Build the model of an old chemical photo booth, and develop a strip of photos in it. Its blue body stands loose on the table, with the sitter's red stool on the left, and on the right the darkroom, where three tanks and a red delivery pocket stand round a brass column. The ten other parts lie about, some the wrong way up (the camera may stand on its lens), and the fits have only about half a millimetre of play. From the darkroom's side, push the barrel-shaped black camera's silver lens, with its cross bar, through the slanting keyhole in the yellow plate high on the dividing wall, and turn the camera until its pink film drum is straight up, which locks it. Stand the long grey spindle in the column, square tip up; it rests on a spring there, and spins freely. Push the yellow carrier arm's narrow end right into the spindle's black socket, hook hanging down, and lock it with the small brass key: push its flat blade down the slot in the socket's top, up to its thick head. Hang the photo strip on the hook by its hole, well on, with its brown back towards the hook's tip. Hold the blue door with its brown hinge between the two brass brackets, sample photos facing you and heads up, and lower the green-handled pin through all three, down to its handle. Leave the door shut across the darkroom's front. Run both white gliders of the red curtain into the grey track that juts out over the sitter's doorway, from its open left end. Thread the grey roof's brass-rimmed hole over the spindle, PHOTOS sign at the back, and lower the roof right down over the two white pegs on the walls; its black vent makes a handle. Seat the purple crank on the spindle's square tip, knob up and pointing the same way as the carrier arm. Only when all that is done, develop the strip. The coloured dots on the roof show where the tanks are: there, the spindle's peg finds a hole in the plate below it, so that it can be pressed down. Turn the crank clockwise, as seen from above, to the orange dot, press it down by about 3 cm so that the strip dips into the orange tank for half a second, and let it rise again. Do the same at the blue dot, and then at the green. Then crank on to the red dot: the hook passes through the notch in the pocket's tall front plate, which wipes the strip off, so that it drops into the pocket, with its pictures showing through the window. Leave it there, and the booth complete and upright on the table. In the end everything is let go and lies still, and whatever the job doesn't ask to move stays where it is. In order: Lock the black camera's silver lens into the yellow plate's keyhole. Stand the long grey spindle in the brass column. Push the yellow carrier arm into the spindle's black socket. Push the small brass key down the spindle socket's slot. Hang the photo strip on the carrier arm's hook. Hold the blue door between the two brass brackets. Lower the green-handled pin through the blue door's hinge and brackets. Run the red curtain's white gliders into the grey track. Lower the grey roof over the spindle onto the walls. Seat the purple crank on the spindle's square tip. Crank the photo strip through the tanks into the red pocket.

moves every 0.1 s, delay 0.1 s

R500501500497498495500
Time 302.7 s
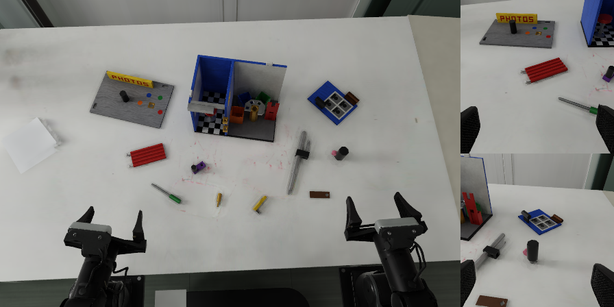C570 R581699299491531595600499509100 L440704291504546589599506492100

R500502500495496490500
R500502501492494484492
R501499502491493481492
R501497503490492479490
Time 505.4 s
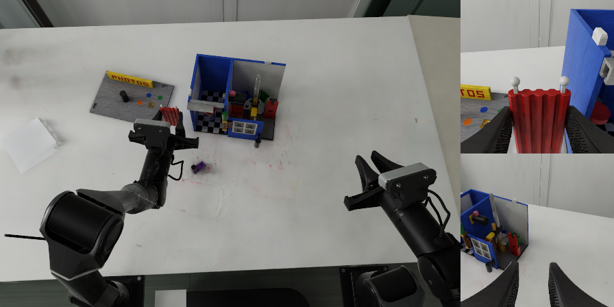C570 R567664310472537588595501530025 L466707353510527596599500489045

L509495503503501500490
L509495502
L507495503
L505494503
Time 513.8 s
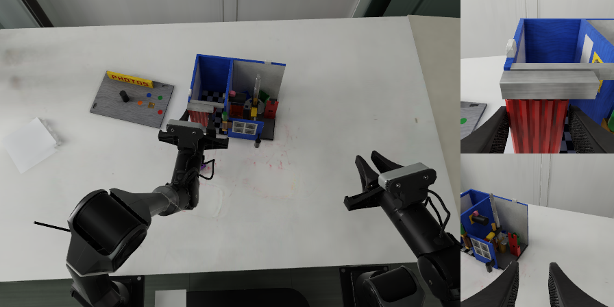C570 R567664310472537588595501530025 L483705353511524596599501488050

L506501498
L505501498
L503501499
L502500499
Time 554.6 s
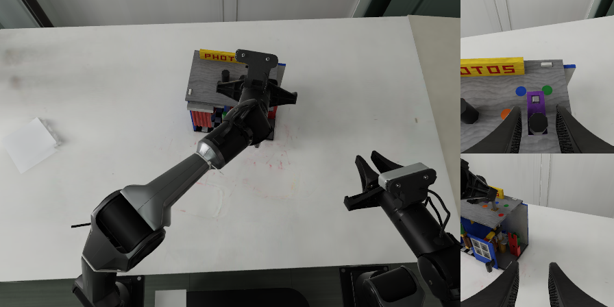C570 R567664310472537588595500530025 L518680361513564576598500483029

L500499500502502500500
L500499500502502499500
hold
L499499501502501499500
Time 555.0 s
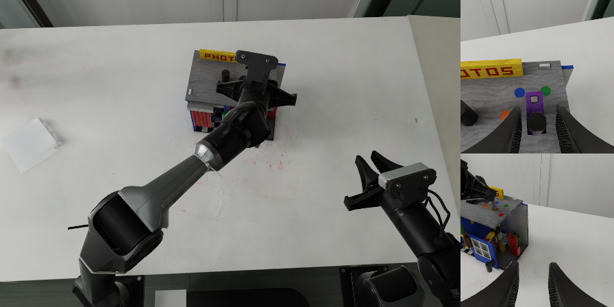C570 R567664310472537588595500530025 L519679361515562577598500481029

L499499501503501500500
L499499501503502500500
L500499500502502499500
L500499500502502499500
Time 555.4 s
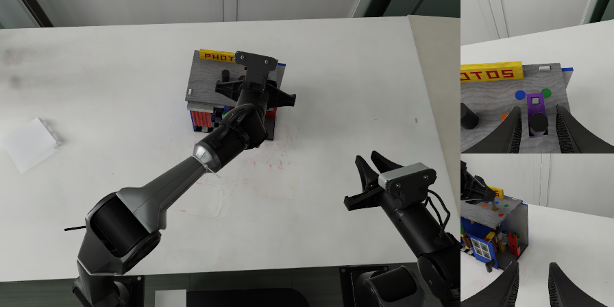C570 R567664310472537588595500530025 L518679361516560578598500479029

L500499500
L500499500502501500500
L500499500502502500500
L501499500503502499500
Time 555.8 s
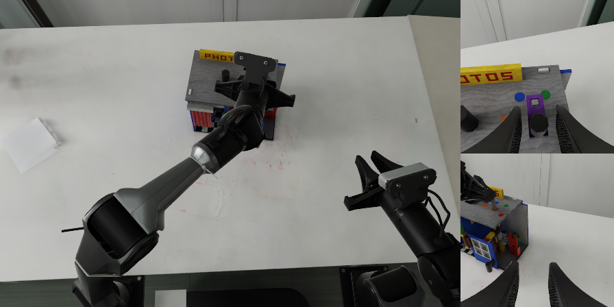C570 R567664310472537588595500530025 L518679361518558579597500478029

L501499500502502499500
L501498500502502499500
L500498500502502500500
L500499500502501500500
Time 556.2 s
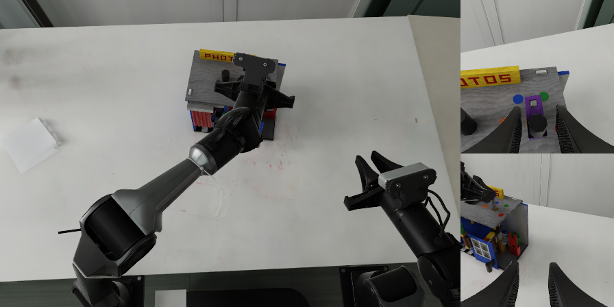C570 R567664310472537588595500530025 L519678361520556580597500476029

L500499500503501500500
L500499500502502499500
L500499499502502499500
L501499499502502499500
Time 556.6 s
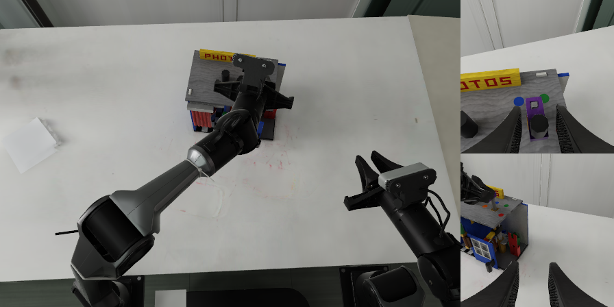C570 R567664310472537588595500530025 L519678361521554581597500474029

L500499500502502500500
L500499500502502500500
L500499500502502500500
L500499500503501499500
